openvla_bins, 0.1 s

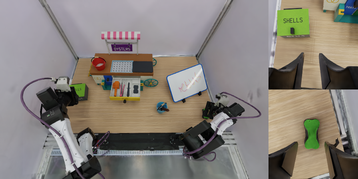R 505 160 821, 21 -13 97, 95 24 -18, 58. L -349 39 710, -5 -44 90, 100 -6 2, 30. Camera 863, -2 -51 -86

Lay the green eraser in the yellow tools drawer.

128 131 136 128 127 128 170 128 128 128 128 128 128 87
